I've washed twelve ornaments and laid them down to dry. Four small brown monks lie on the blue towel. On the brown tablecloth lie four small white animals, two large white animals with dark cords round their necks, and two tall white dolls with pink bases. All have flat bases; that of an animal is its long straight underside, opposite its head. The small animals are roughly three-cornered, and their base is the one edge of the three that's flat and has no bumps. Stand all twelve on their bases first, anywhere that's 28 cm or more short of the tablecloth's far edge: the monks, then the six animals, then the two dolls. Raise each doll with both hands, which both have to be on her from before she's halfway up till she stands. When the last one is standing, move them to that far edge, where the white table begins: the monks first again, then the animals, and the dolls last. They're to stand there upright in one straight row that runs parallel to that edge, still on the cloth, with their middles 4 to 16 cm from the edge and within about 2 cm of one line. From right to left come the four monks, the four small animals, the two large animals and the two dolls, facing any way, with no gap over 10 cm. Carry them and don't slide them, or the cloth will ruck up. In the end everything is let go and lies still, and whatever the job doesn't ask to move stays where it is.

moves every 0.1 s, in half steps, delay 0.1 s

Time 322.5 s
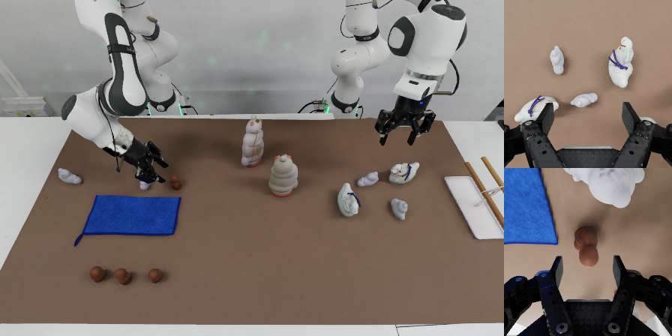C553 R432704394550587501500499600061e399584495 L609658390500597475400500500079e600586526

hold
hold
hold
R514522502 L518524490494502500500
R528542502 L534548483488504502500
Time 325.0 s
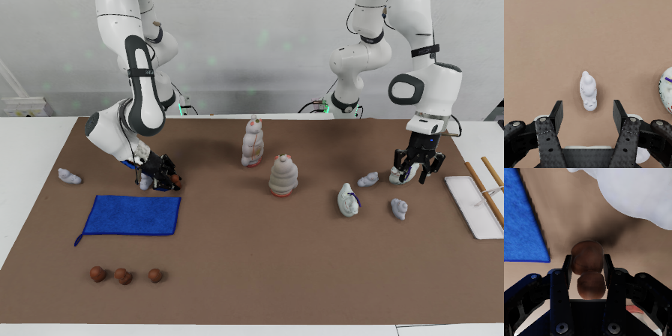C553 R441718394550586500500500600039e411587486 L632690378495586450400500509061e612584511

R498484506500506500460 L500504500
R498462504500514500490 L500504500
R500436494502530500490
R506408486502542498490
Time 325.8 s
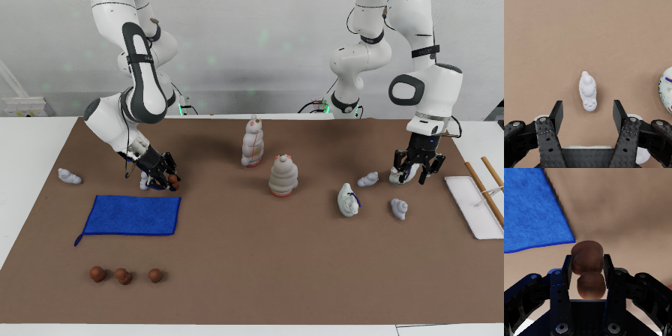C553 R442708386548587487527500596039e406585491 L632690378495587450400500510061e612584510

R515462418502538500490
R515470416502536500490
R518484404502538500490
R518494394502542502490
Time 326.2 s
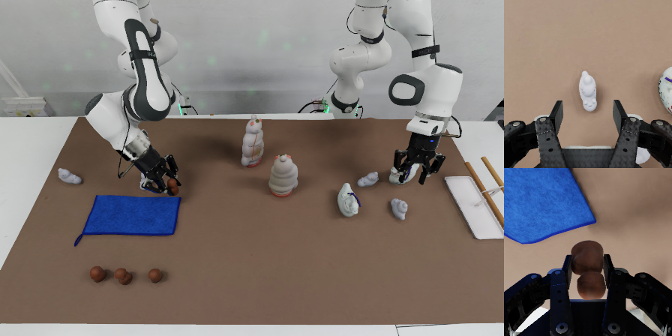C553 R443703377546586478544500590039e408585490 L632690378495587450400500510061e612584510

R518498398502538502490
R520502394502540502490
R520502388500542502490
R518500394500540500490
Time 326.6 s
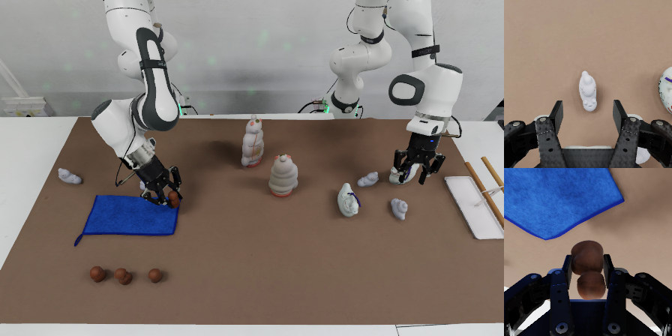C553 R445704365540587470560499580039e416588484 L632690378495587450400500510061e612584510

R518498392500540500490
R518498388500542500490
R518496394500538500490
R520496390498540500490
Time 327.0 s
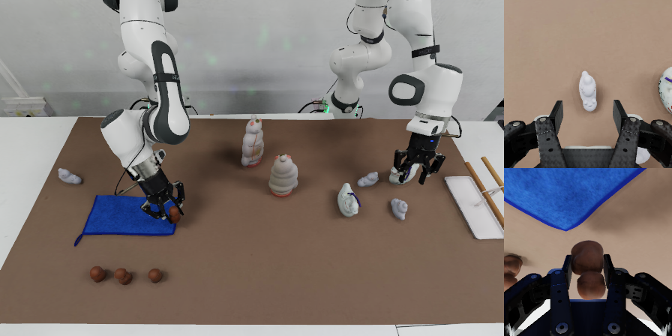C553 R447706352533587464575500567039e425593477 L632690378495587450400500510061e612584510

R520496386498542498490
R520496394498540498490e553554449
R520498390498540498490
R518500386498542500490
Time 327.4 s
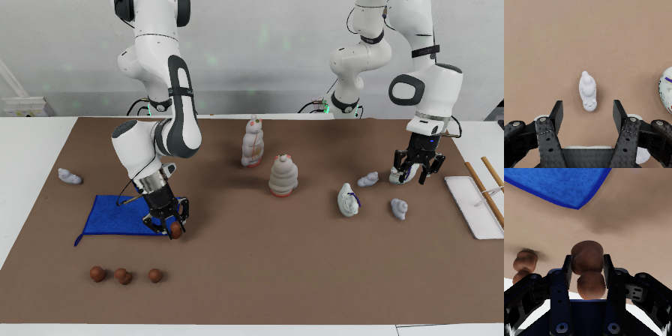C553 R450708340525587458586499551039e434600470 L632690378495587450400500510061e612584510

R512500394498538500490
R508506390500540504490
R502510392500542504490
R502510400500538506490
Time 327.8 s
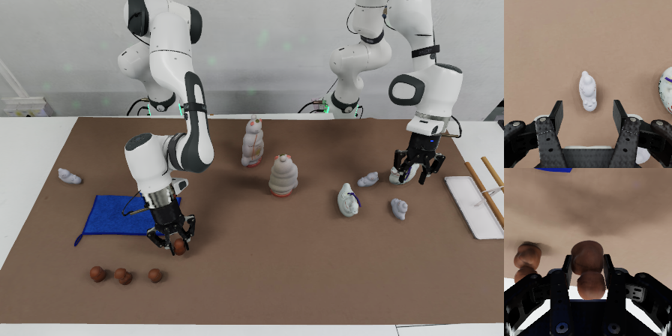C553 R453710328518587453595498532039e441609464 L632690378495587450400500510061e612584510

R503512412500530506490
R503508424500524506490
R503504434502520504490
R499494450502514504490e530558481
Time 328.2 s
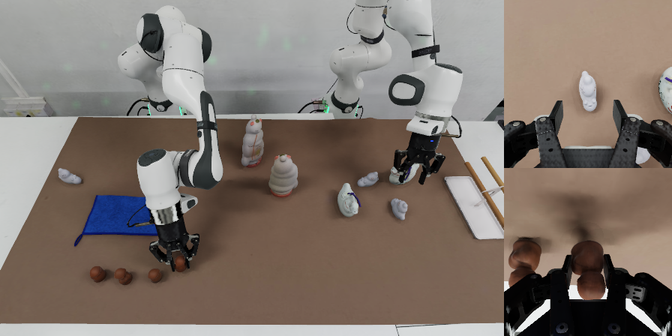C553 R454715318511586451598498518039e448620459 L632690378495587450400500510061e612584510

R495494464502508504490e526548488
R494496474500506504490
R500498480
R502500484
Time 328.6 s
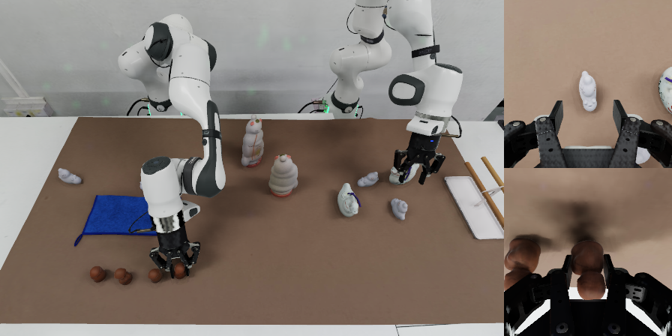C553 R454718314507587451599500514039e451626457 L632690378495587450400500510061e612584510

R500498484
R496498486e516526498
R496502486e518528498
R496506488
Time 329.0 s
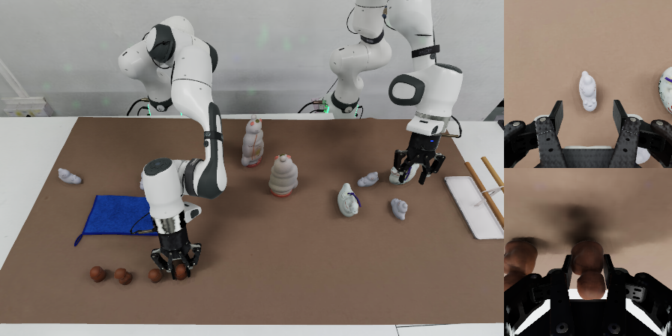C553 R454718314508586450599499513039e452627457 L632690378495587450400500510061e612584510

R498506488
R498506490
R496506492
R496506492
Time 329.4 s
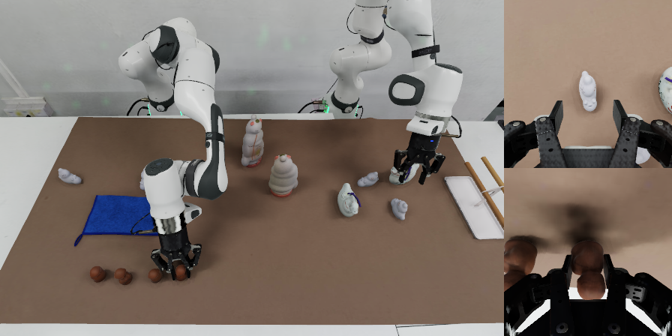C553 R455718313507586449599500513039e454629457 L632690378495587450400500510061e612584510

R496506494
R496506494
R496506494
R496506494
R496506496
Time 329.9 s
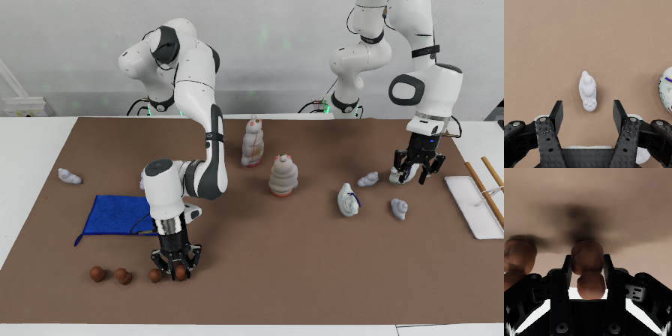C553 R455718313507586450599500513039e454629457 L632690378495587450400500510061e612584510

R496506496
R496506496504502500519 L498528490
R496504496504502500519 L498556480
R496504496502502500519 L498562476
R496500494502502500514 L499582466
